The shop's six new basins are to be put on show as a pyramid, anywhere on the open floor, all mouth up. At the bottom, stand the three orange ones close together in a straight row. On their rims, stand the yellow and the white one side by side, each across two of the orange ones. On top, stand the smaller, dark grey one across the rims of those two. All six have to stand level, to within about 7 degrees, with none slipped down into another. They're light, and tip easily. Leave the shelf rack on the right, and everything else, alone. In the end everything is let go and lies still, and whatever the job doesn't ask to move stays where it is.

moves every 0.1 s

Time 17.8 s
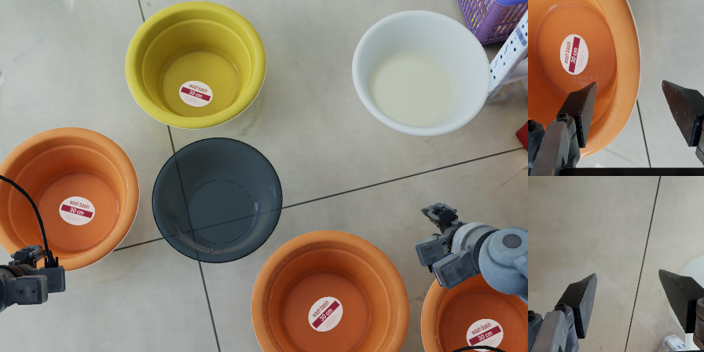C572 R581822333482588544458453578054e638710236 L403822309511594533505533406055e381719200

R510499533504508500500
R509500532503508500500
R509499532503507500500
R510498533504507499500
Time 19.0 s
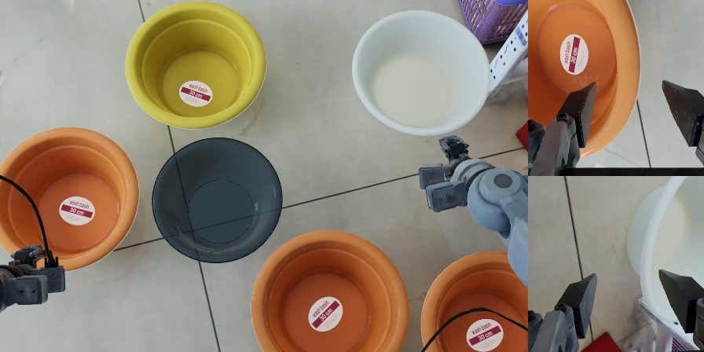C572 R591823367496583556478444580054e627726248 L403822309511594533505533406055e381719200

R504499512
R504499510
R503500510501501500500
R502499510
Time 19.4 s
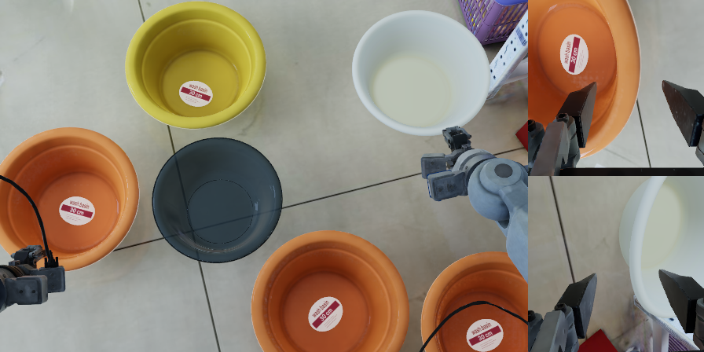C572 R593822372497582557480444580054e625728251 L403822309511594533505533406055e381719200

R501500508501501500500
R502499509
R501499509501502501500
R502499508
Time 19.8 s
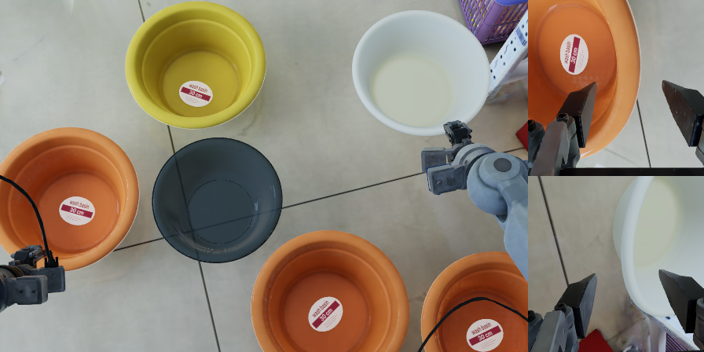C572 R593823375498582558481443580054e624729252 L403822309511594533505533406055e381719200

R501500505
R501499504
R498499502
R498498502
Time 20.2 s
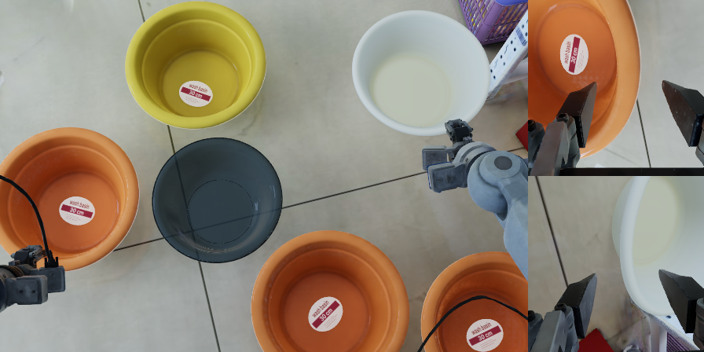C572 R594823376499582558482443580054e623729253 L403822309511594533505533406055e381719200

R498498502
R498498502
R498499501
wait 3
R499508506
R499517512
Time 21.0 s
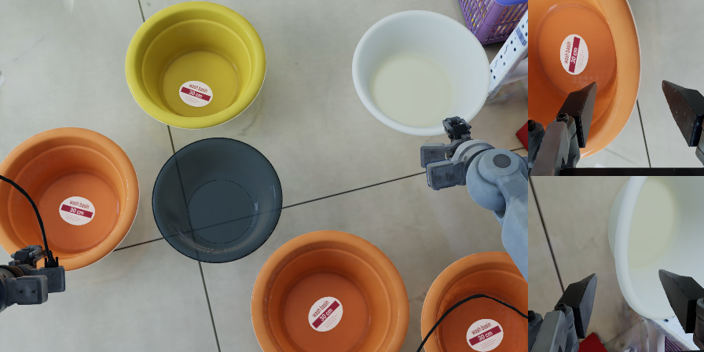C572 R593823377498581558482442580054e623730253 L403822309511594533505533406055e381719200

R501523515
R504525514500501498500
R504523513
R503521511
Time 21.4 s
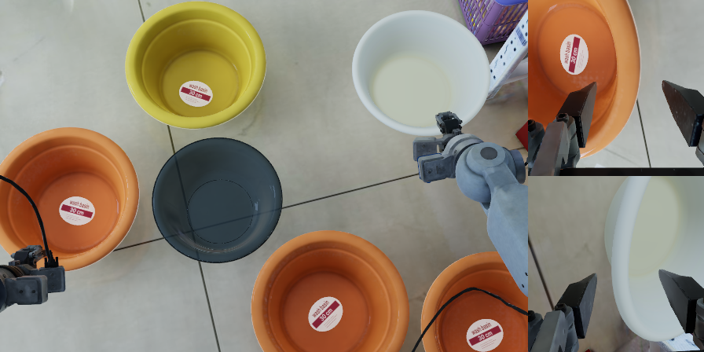C572 R592831383499581559482442579054e616735259 L403822309511594533505533406055e381719200

R504517509
R505513507499500499492
R504511505499500499492
R503509504500500499494
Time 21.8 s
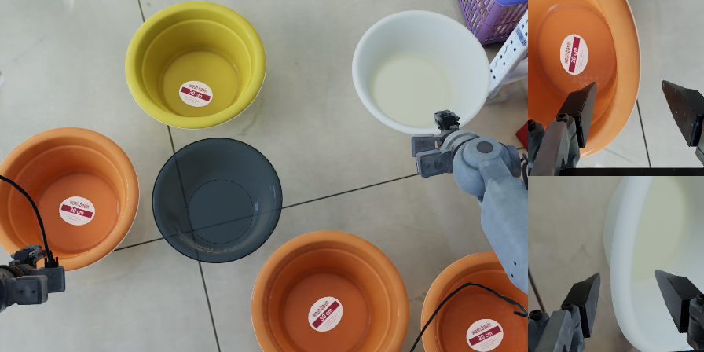C572 R593837387499581559482442579048e611736263 L403822309511594533505533406055e381719200

R502509503
R502507501
R502506502
R502506503
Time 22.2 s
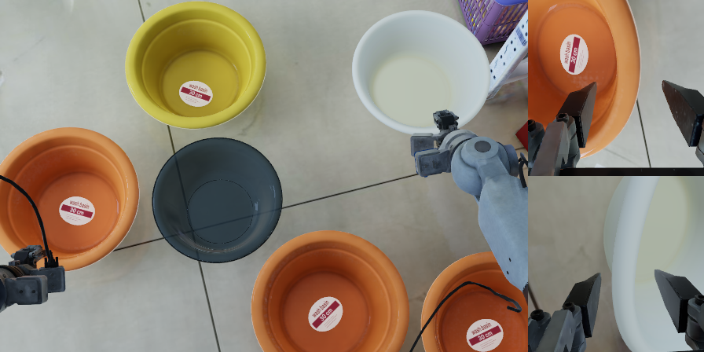C572 R593839389499581559482442579047e609737265 L403822309511594533505533406055e381719200

R501507503
R502505501499500500460
R502502500499500500460
R502501499500500499464
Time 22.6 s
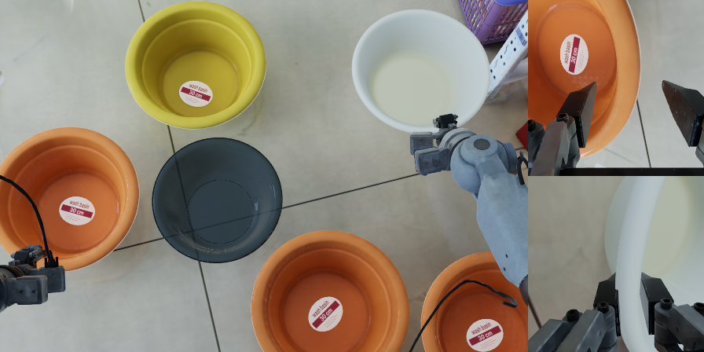C572 R593840389499581559482442579016e608738266 L403822309511594533505533406055e381719200

R501501499500500499484
R501501500500500500487
R501500500500500500487
R501500500500500500487
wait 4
R496488493
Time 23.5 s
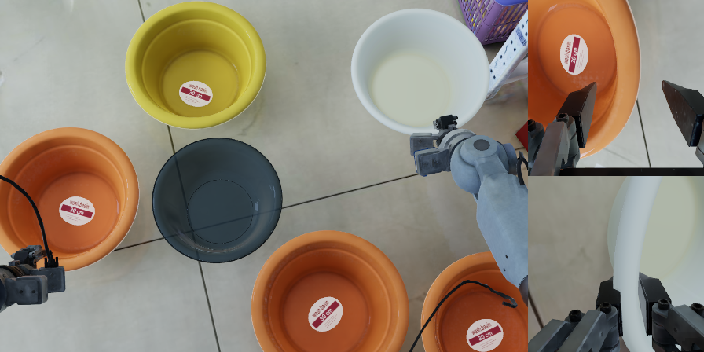C572 R593840389499581558481442580013e609737265 L403822309511594533505533406055e381719200

R492475485500498500490
R488474478500496500490
R487479475501495500490
R491484473501494501490
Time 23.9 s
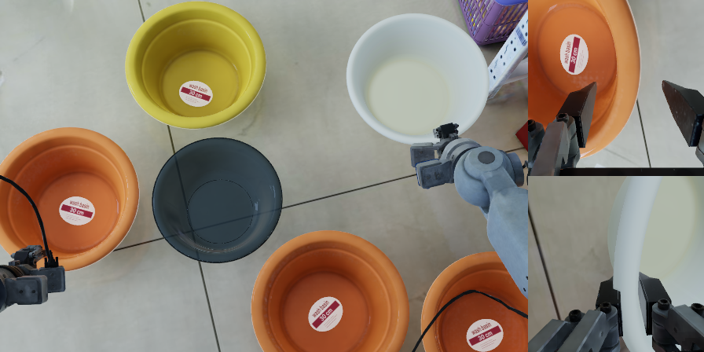C572 R590832380496581558477443579013e618733257 L403822309511594533505533406055e381719200

R496486472500494501490
R501485473500495500490
R500485474500495500490
R501486473500494500490
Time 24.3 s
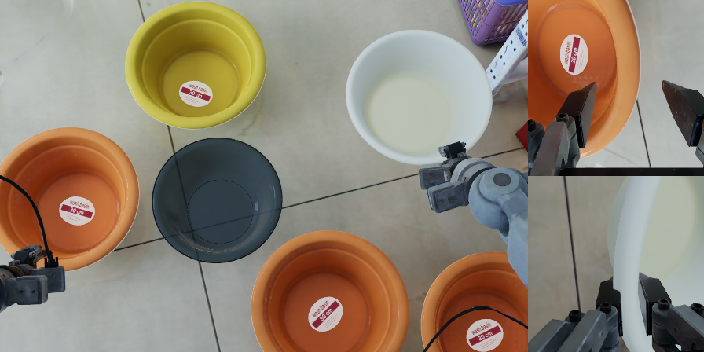C572 R591827368492582557471443577013e626727249 L403822309511594533505533406055e381719200

R502486473501494501490
R502486473501494501490
R502486472500493500490
R502486473500493500490
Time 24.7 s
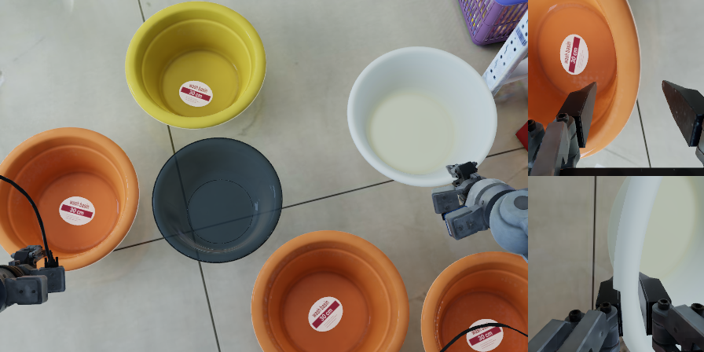C572 R593822357487581557465443574013e634718241 L403822309511594533505533406055e381719200

R503486474500494500490
R503486473500493500490
R503486473500493500490
R504486473500493500490
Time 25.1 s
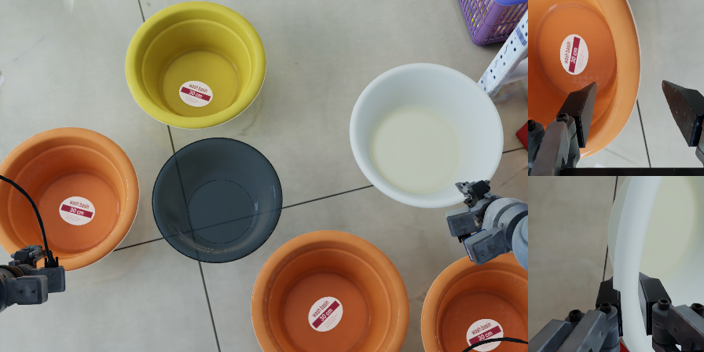C572 R596817346482581555458443571013e640706236 L403822309511594533505533406055e381719200

R503486473500493501490
R503487472500493501490
R504487472500492500490
R503487472500492500490
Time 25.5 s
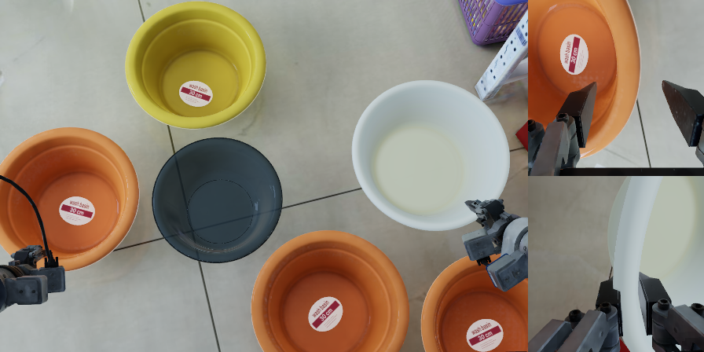C572 R598811336476581554452442565013e644691233 L403822309511594533505533406055e381719200

R503488471500493500490
R502490469499493500490
R502492468499492500490
R502493468499492500490
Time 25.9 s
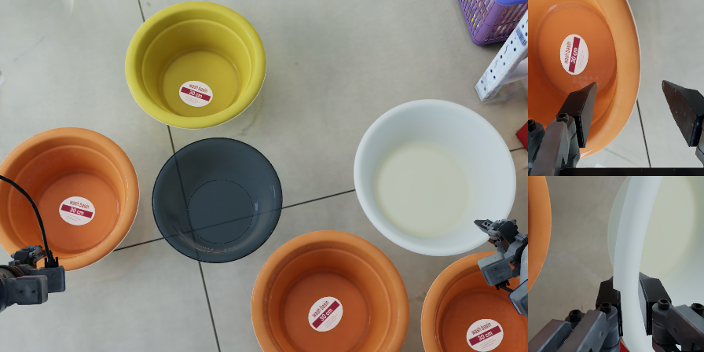C572 R600806325471581552445442560013e645676233 L403822309511594533505533406055e381719200

R503494467499492500490
R501495467499492500490
R501497467499493500490
R500498466499493500490
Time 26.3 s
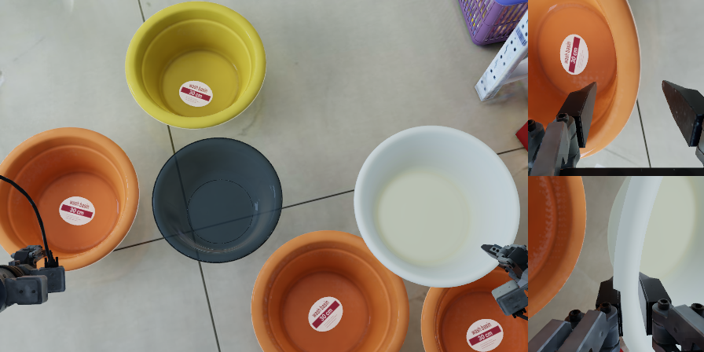C572 R601804313465580548439442554013e645665235 L403822309511594533505533406055e381719200

R501499466499493500490
R500500467499493500490
R501501467499493499490e496483511
R500501467499494499490e496485511
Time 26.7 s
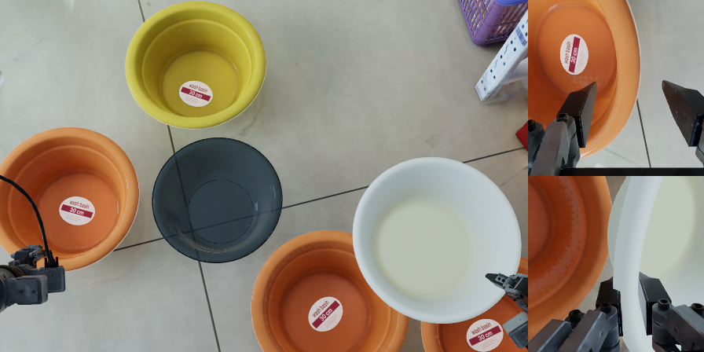C572 R601804300461581544434442548013e643657238 L403822309511594533505533406055e381719200

R499501468499494500490
R498500468500494501490
R501501466499494500490
R500501469499495499490
